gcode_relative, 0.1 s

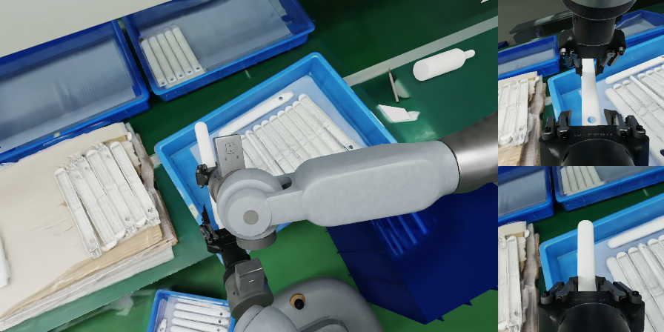R 592 110 154, 56 11 -82, -13 -97 -21, 27. L 499 132 142, 87 -1 -50, -14 -97 -21, 54. Camera 364 103 760, 29 -12 -95, -41 -91 -1

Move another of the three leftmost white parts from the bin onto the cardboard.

T1 G91 G1 X-0.5 Y0.3 Z-0.6 A0.0 B0.0 C0.0 S0.0
T2 G91 G1 X1.3 Y-2.6 Z-2.2 A-0.1 B0.1 C-0.1 S55.7
